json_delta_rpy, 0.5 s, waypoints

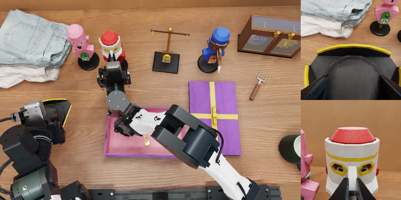R 439 146 165, 99 10 10, 10 -99 0, 9. L 233 321 203, 81 16 -57, 20 -98 1, 52. Camera 34 33 899, 33 -1 -94, -2 -100 0

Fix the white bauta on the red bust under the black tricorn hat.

{"right": {"position": {"x": 1.2, "y": 0.0, "z": -3.4}, "rotation": {"roll": -0.1, "pitch": 0.2, "yaw": 0.1}, "grip": 0.00}, "left": {"position": {"x": 15.6, "y": -2.8, "z": 30.1}, "rotation": {"roll": -0.5, "pitch": 1.1, "yaw": -0.5}, "grip": 0.12}}
